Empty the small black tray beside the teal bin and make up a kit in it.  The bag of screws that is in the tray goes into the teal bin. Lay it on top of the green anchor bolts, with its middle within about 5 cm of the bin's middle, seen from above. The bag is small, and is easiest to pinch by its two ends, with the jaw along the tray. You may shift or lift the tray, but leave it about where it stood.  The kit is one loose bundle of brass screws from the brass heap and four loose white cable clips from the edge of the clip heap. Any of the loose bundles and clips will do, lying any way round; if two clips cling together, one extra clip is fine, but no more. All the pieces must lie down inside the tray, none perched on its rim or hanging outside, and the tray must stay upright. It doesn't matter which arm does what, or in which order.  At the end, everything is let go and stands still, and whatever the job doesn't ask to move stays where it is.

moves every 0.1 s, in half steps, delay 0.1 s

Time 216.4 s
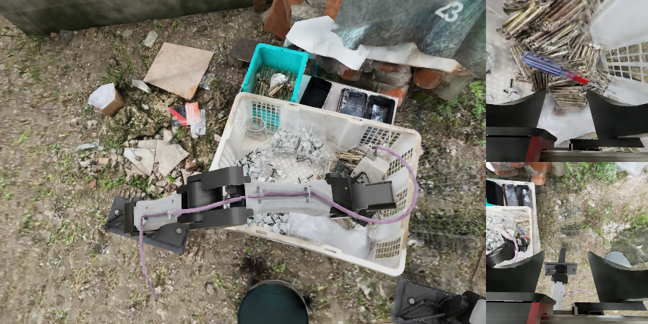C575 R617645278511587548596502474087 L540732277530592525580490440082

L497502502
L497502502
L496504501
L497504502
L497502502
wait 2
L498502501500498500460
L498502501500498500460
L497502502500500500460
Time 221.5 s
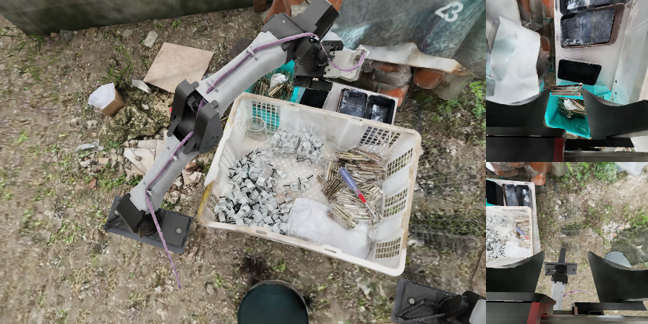C575 R617645278511587548596502474087 L520717357544590502470517406066

L530564491501486509490
L528536494501486504490
L518526497498484501490
L504520499494484499490
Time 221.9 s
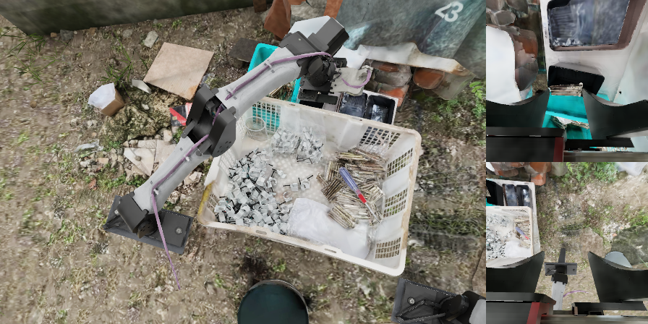C575 R617645278511587548596502474087 L523730354536593503473514405066

L500520497494484499490
L498522494493488500490
L496530491491492501490
L500526493494494499490
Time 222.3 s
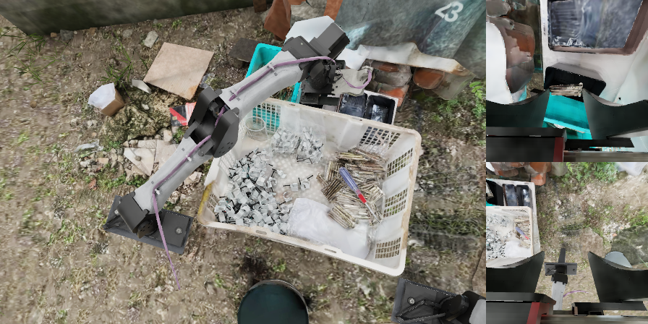C575 R617645278511587548596502474087 L522733354535593504479512403066

L502524496496496498490
L501518494496496498490
L505512496
L504512495
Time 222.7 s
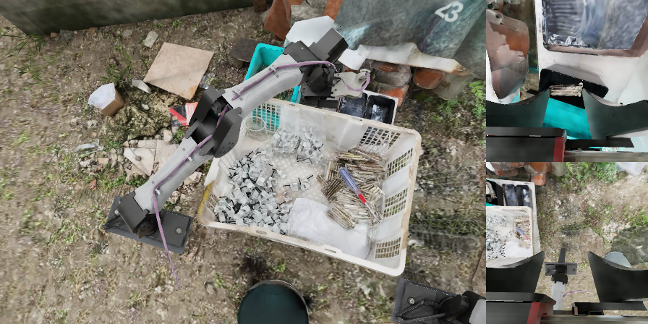C575 R617645278511587548596502474087 L522738353535594504481511402066

L505510496
L504512495
L504508495
L501504494
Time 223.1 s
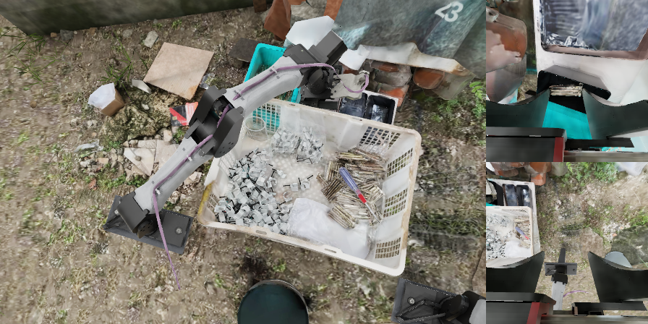C575 R617645278511587548596502474087 L522741353535594504481511402066

L505496496
L506494498
L506494498
L506494498
L506494498
L506494498
L506494498
L506494498
L506494498
L506494498
L506494498
L506494498
L506494498498500497514
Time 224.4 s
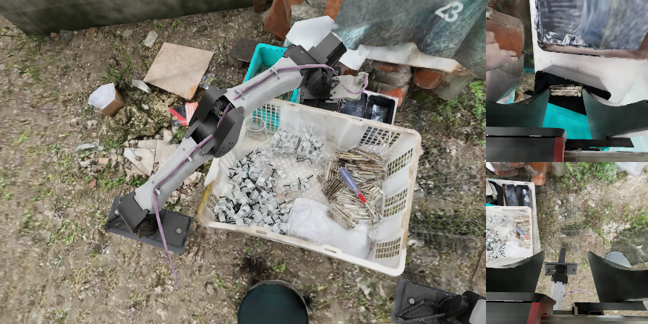C575 R617645278511587548596502474087 L522741353535594504482511402066

L506494498498500497509
L506494498498500497507
L506494498
L506494498
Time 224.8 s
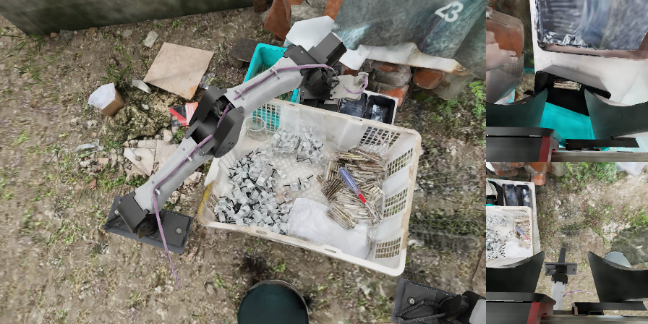C575 R617645278511587548596502474087 L522741353535594504482511402074

L506494498
L506494498
L511470505
L514446509502498496500
L528402512507504485500
L533370508509510479500
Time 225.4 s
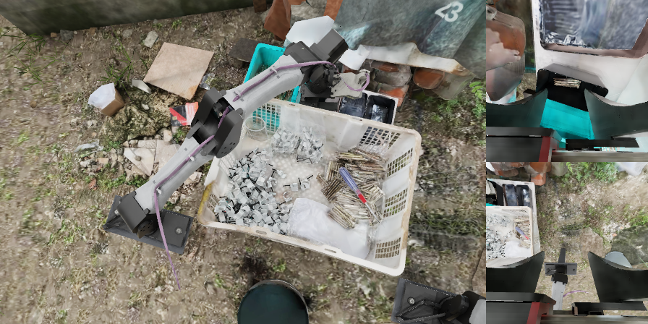C575 R617645278511587548596502474087 L522736354535594504482510402074

L515382507506516481500
L502384513508520480500
L497374517511526477500
L493372517512530476500
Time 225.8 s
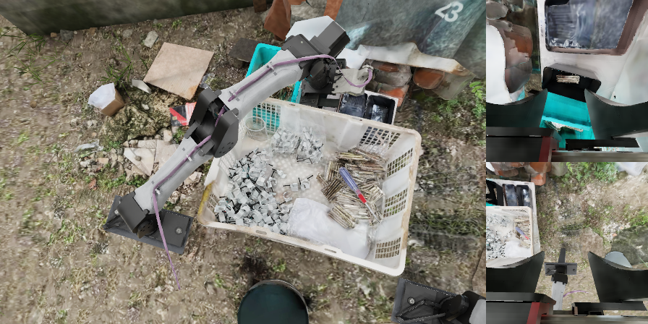C575 R617645278511587548596502474087 L523728352538593500475511404074

L485368523511530475500
L476364525510530473500
L469350508506524474500
L465338489501518477500
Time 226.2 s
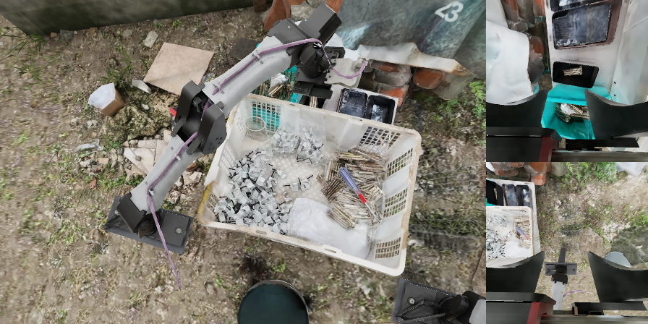C575 R617645278511587548596502474087 L519714355545589498465515407074

L476336450496508481465
L493340421492500481465
L492374407493492487481
L492410400494484492500
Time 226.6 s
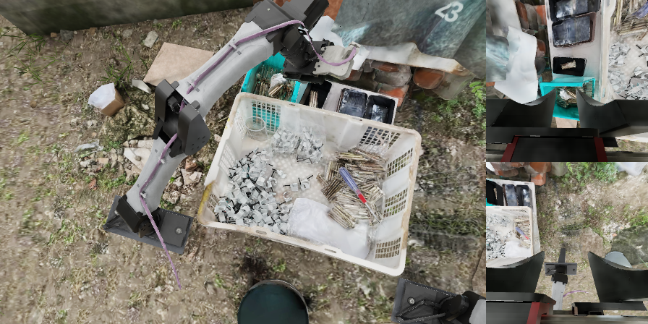C575 R617645278511587548596502474087 L514695347549587494466513407040

L495442422495486494500
L487466428494484499500
L481478430493480500500
L476480426494478502500
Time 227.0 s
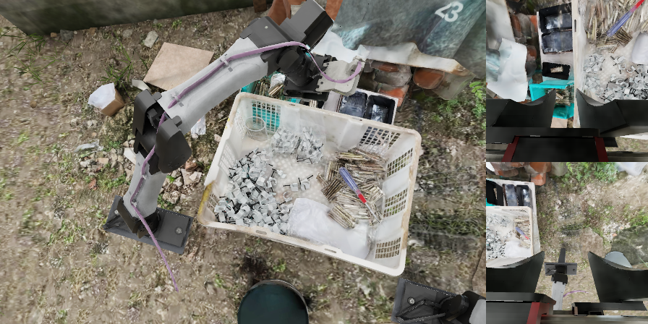C575 R617645278511587548596502474087 L514693333548587493471509405040

L483478419494480499500
L486480416496480498500
L483486416494478499500
L485482445496482501500
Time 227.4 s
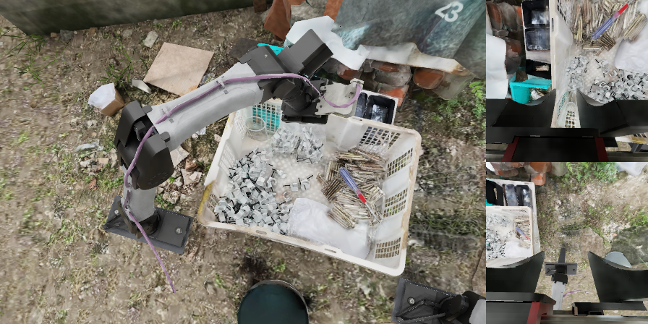C575 R617645278511587548596502474087 L512696319547588494479504402040

L484488447494482499500
L485498445496480498500
L480506428496480501500
L487492445497484500500
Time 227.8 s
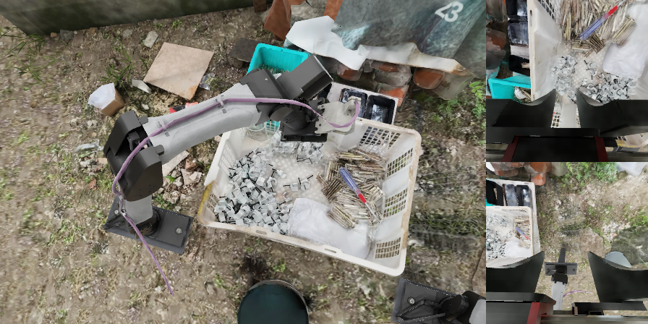C575 R617645278511587548596502474087 L510700309544589493487499401040

L488496449496484498500
L489504451496480498500
L484516437493478500500
L490504453496484498500
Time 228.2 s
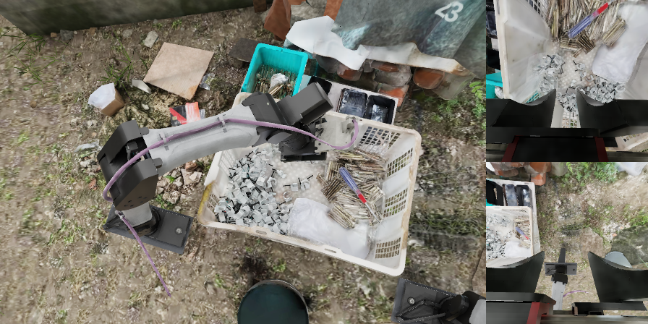C575 R617645278511587548596502474087 L509706300542590493494495400040

L489512461496486501500
L489522468497486500500
L486540461495486504500
L488530467497488502500
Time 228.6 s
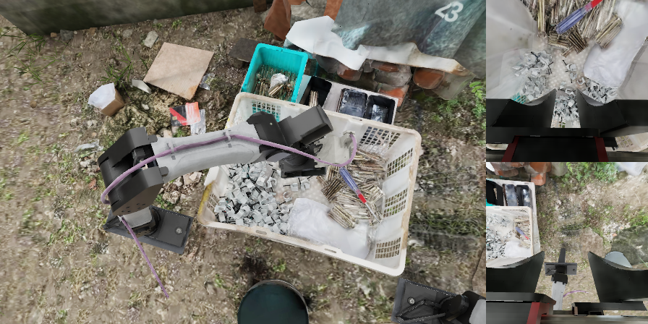C575 R617645278511587548596502474087 L508713293540591492500492400040

L490534475498490504500
L490542483498490504500
L487550482497492507500
L483542487497494507500
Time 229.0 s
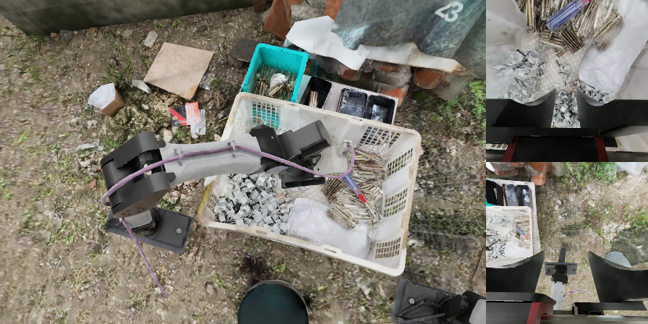C575 R617645278511587548596502474087 L508719289540591493504490401040

L487536492499496506500
L492530499
L493530497
L489528495
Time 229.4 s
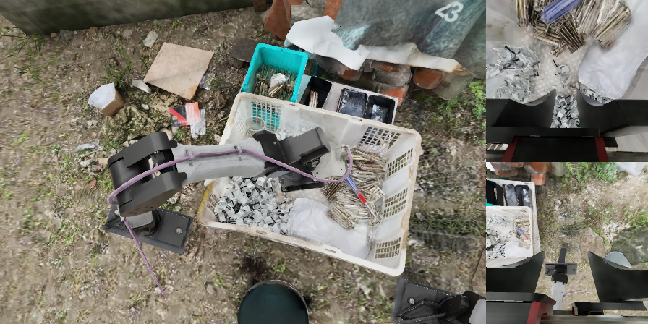C575 R617645278511587548596502474087 L507724288539592492505489401040

L489524495
L492522499
L492522499
L492522499
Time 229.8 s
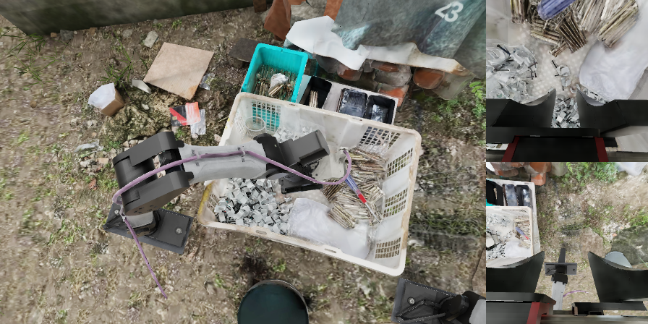C575 R617645278511587548596502474087 L507727288539592492505489401040

L490520497
L490514497
L490510497
L492506499
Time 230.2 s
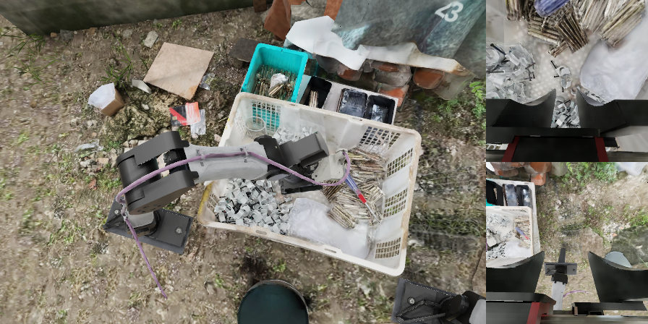C575 R617645278511587548596502474087 L507729288538592492506489401040

L493506500
L493506500
L492506499
L493504500
L493504500
L493504500
L493504500
L493504500
L493504500
L493504500
L494502499
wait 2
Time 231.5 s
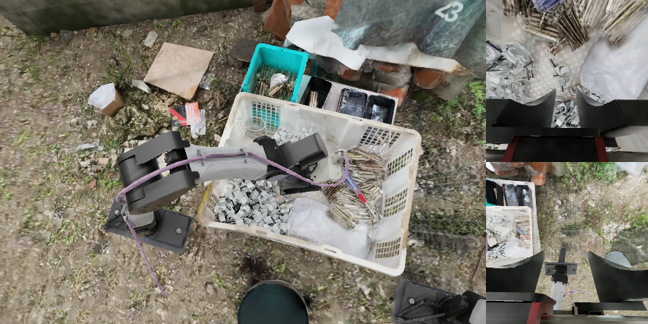C575 R617645278511587548596502474087 L506730287538592492506489401040

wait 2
L501512502
L504524502
L501526502
L494532499
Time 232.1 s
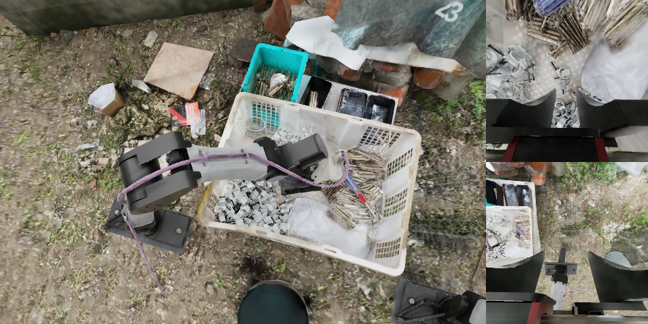C575 R617645278511587548596502474087 L507732288539592493506490401040

L494528499
L497526500501500504500
L497522500
L497520500
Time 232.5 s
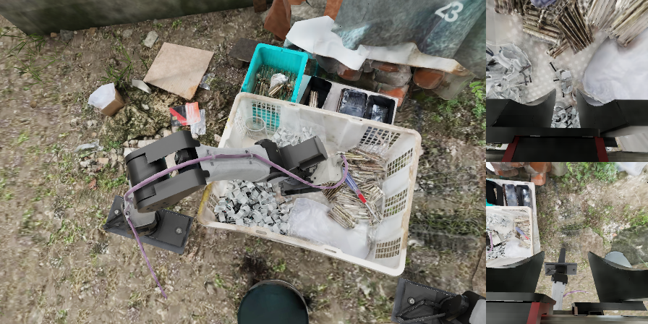C575 R617645278511587548596502474087 L506736287537593493506490401040

L501518502
L500520500
L497524500
L494518499
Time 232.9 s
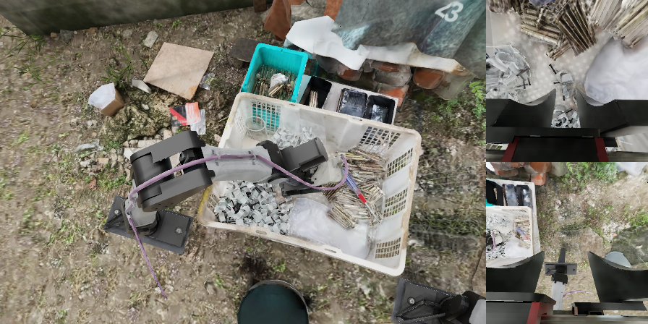C575 R617645278511587548596502474087 L507738288538592493506491401040

L496512498
L497506500
L497506500
L497506500
L497506500
L497506500
L497506500
L497504500
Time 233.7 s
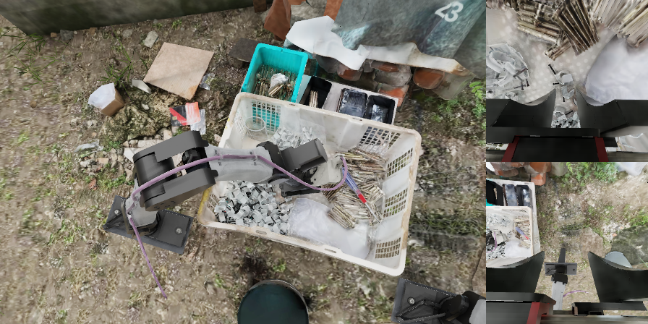C575 R617645278511587548596502474087 L507739288537593493506490401040

hold
hold
hold
L500502500500500500460
L500502500500500500460
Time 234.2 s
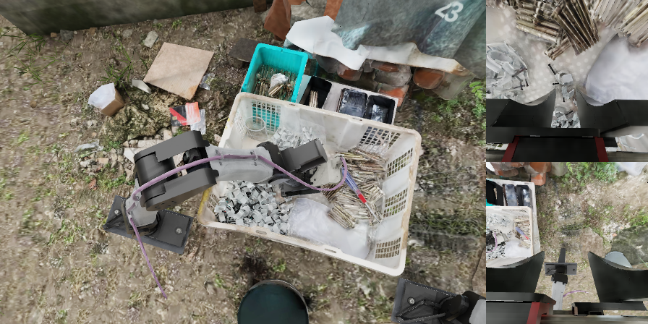C575 R617645278511587548596502474087 L507739288537593493506490401023

L500500500500500500477
L500500500500500500477
L500500500500500500477
L517456507503500490490
L538412515505500484490
L532374521503500483490
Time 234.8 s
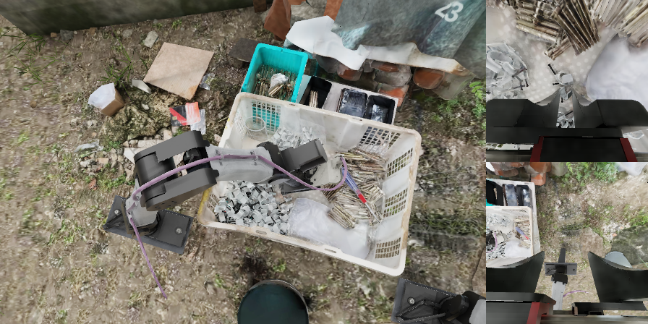C575 R617645278511587548596502474087 L505739287535593493506490401023

L538340532503500480490
L544366530505500476490
L543368546505502476490
L529368558503506480490
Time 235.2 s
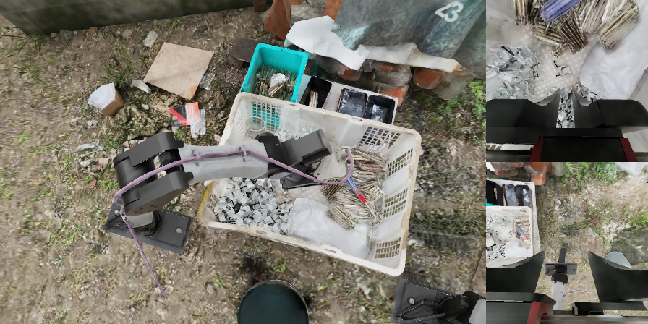C575 R617645278511587548596502474087 L508723289537593494506491401023

L532374578503508480490
L541382591505510479490
L534410571504510482490
L535416579506514481490
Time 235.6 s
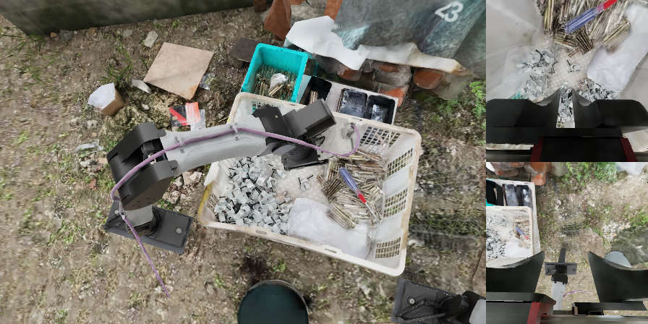C575 R617645278511587548596502474087 L511708301541591495505492400023

L530418589503514483490
L533420600503514480490
L533426597506514478490
L529436585505516479490
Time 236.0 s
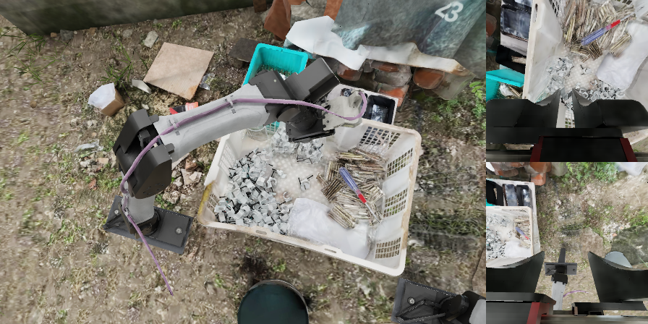C575 R617645278511587548596502474087 L514699315545589495501493400023

L523454555503514483490
L523462560503514483490
L522462568503514483490
L526460587503514480490
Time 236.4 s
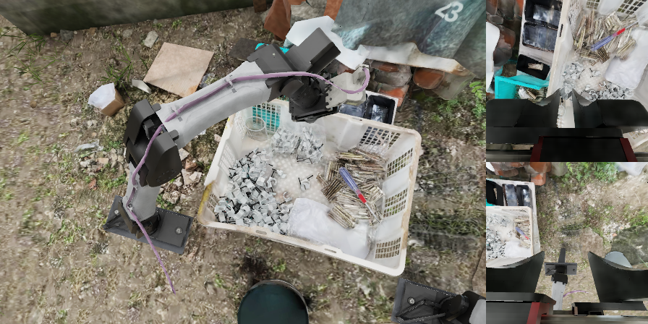C575 R617645278511587548596502474087 L518695325549587493496495400023

L516466567502510482490
L518482566502512479490
L520494565502514479490
L524504577501514477490
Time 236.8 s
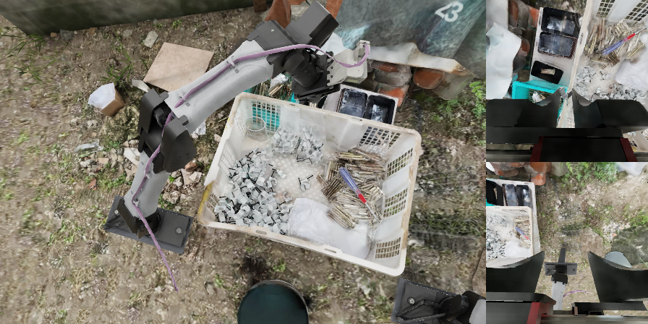C575 R617645278511587548596502474087 L520694336554584493492497400023

L512502558500512483490
L512512551500512483490
L518518549502514482490
L524532557502516479490
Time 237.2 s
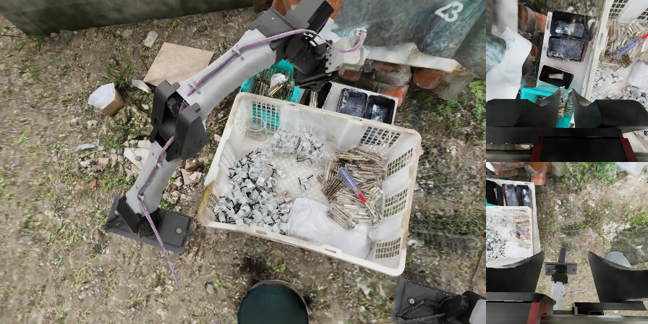C575 R617645278511587548596502474087 L522701345558581490488496401023

L515522548502512482490
L507532534499512488490
L508536524499514491490
L508546519497516492490
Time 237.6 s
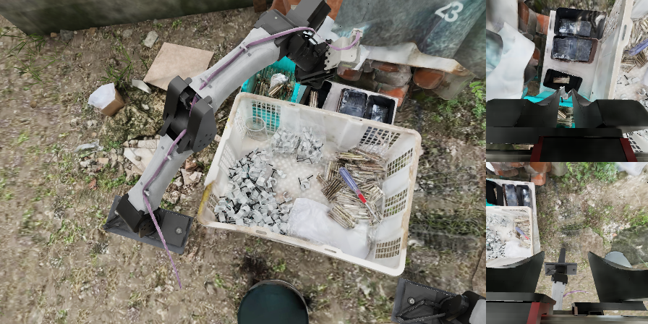C575 R617645278511587548596502474087 L524710350559579487484496401023

L504560502497516502490
L504564492500516507490
L508542494504514505490
L507532493505512506490
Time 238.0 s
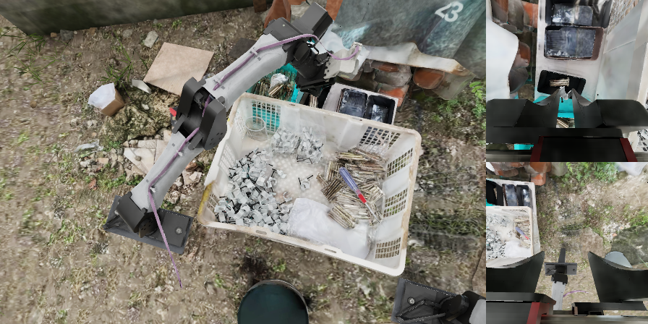C575 R617645278511587548596502474087 L522724349553582481479491403023

L512530486506510508490
L513518488506508505490
L507522490504506502490
L502520496503504500490
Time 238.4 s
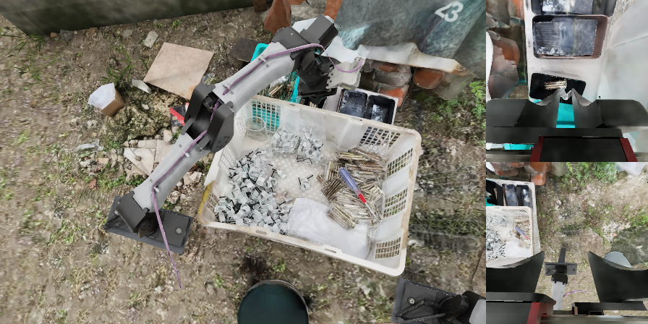C575 R617645278511587548596502474087 L524730347548585480476491403023

L495522496
L498512497501504502490
L500504497
L504494499
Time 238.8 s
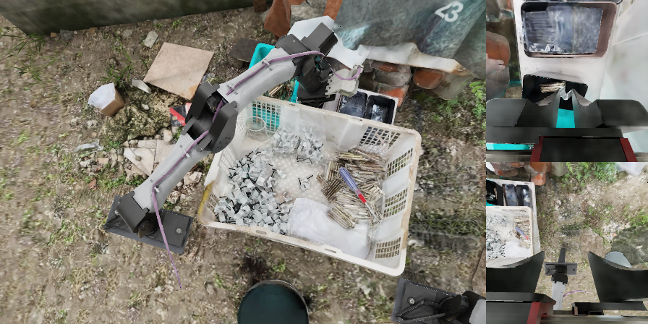C575 R617645278511587548596502474087 L522736346546586479476490403023

L506498498
L505504496
L504510495
L501510494
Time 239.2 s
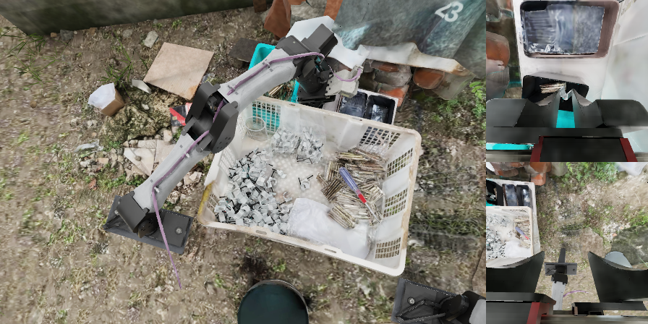C575 R617645278511587548596502474087 L522738346546586480476490404023

L505502496
L504494499
L507490500
L506490498
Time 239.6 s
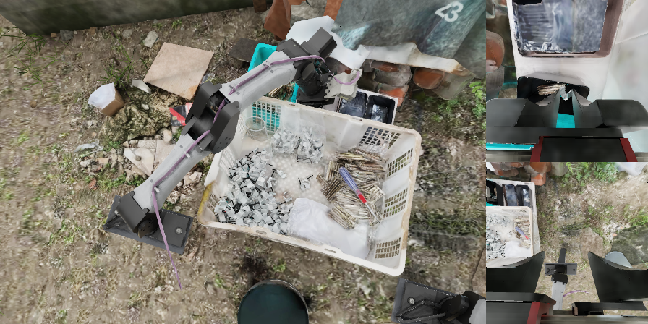C575 R617645278511587548596502474087 L522739345546587479476490404023

L507490500
L506490498
L506490498
L504490499
L504490499
L506490501
L507488500
L507488500
L506488501
L506488501
L506488501500502497518
L507488500500502497518
L507488500502502496516
L507488500
L506488498
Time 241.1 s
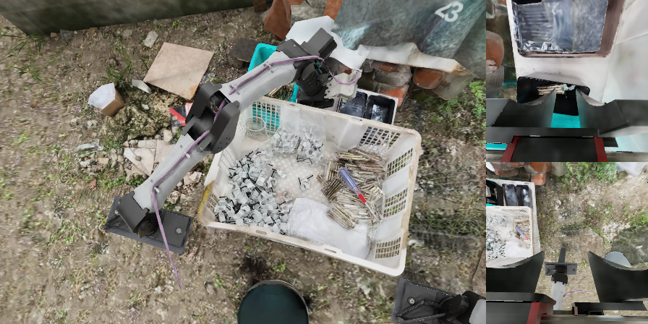C575 R617645278511587548596502474087 L522740345545587480476490404040

L507484500
L508482501
L509460509499502491500
L511438515496500488500
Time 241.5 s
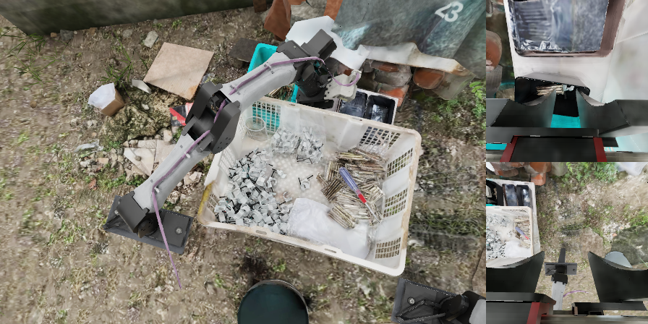C575 R617645278511587548596502474087 L521740345545587479476489404041

L518394524502500482500
L526364528507500475500
L509380530506498474500
L498390538503498470500
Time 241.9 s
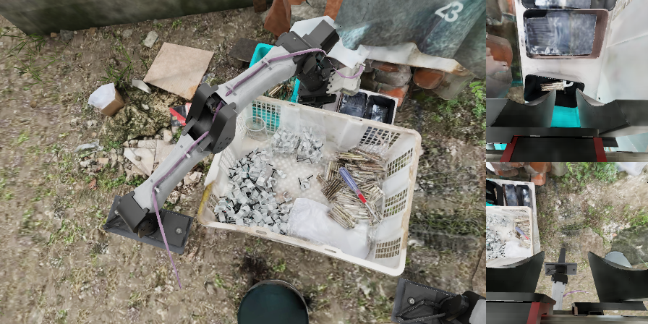C575 R617645278511587548596502474087 L523731346548585479475490404041

L484374543501492467500
L480356547500488463500
L479338535504476468500
L480326520506464474500
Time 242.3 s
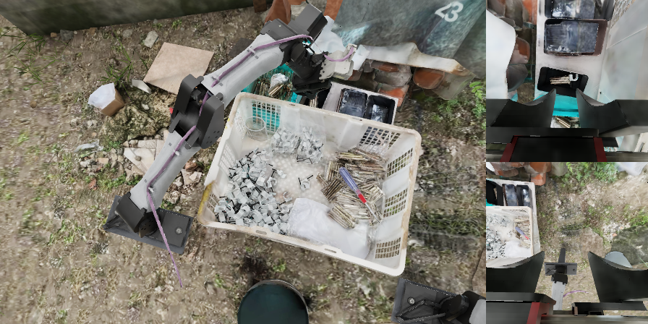C575 R617645278511587548596502474087 L520719353558580484481494402041

L491336487503458483500
L499352464500454490500
L494384457499448496500
L497406448497446500500
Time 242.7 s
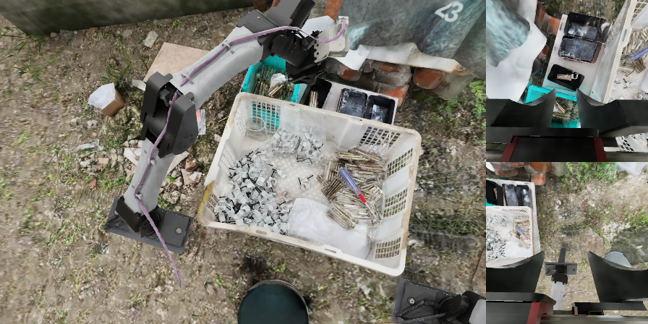C575 R617645278511587548596502474087 L519700350565576500503498400041

L491424447495442504500
L488430452497438502500
L484438455498438501500
L486444453500438503500
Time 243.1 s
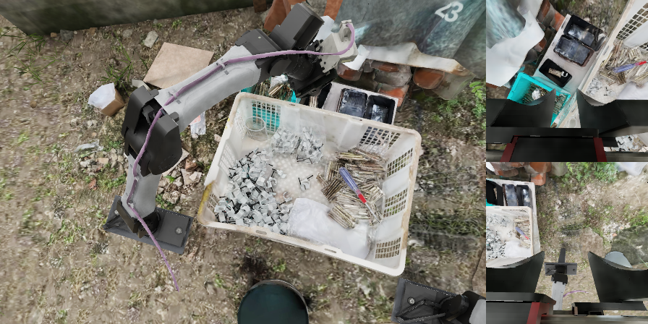C575 R617645278511587548596502474087 L518695339558580514529496404041

L482452451500438503500
L480460448498436504500
L480464448500436503500
L481464450500436503500
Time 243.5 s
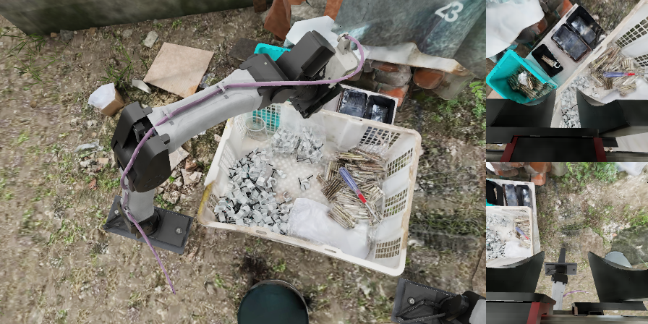C575 R617645278511587548596502474087 L518695330548584525550497414041

L481468450498436501500
L484470450500434500500
L492486454500434500500
L501498457500434500500
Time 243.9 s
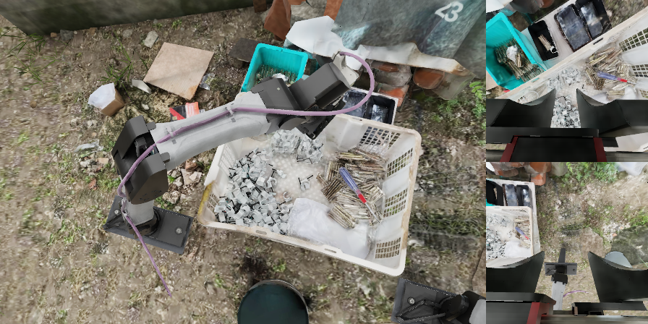C575 R617645278511587548596502474087 L516697317531588535575500433041

L501502457499434498500
L503508456499434498500
L504512455499436496500
L509512454500436493500
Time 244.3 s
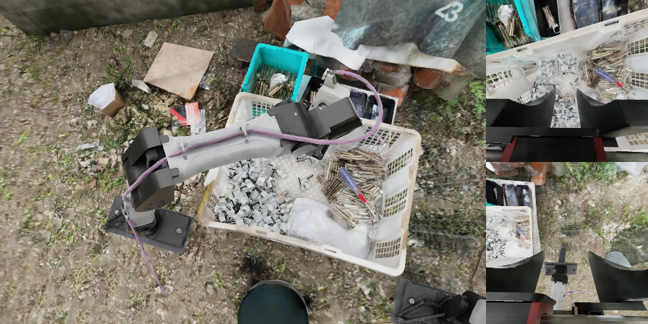C575 R617645278511587548596502474087 L514701306515591539590504457041

L510520453499436491500
L514526451499436491500
L513514471500452490500
L510520476499458491500
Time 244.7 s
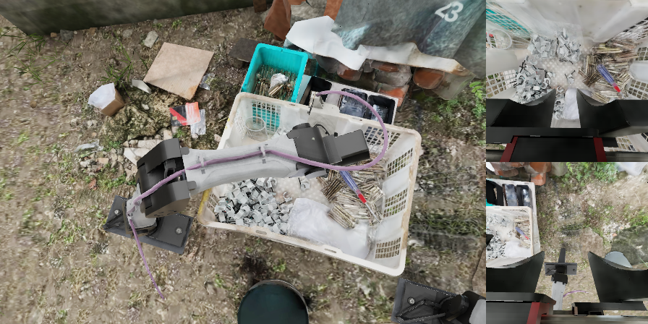C575 R617645278511587548596502474087 L513708296502592538598505483041

L501530474496462495500
L490548463493464500500
L488544467492472503500
L492550471494476502500
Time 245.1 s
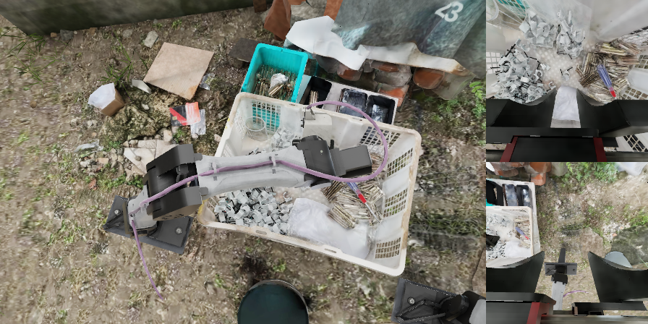C575 R617645278511587548596502474087 L514714291497593537600503499041

L499548481493480497500
L499548481494482499500
L497542490499488498500
L498536497503492500500
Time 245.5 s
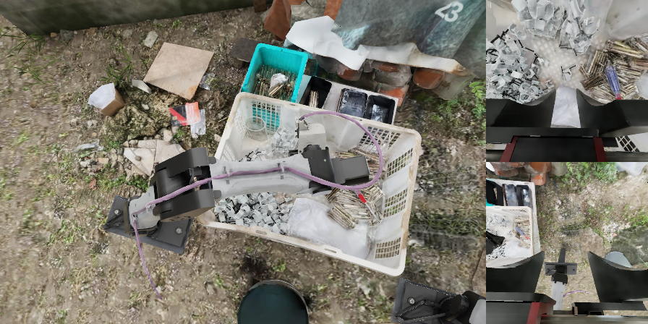C575 R617645278511587548596502474087 L513722289495594535600503507041

L495530504504494502500
L495524506507496503500
L493520507507496503500
L496516508507498503500
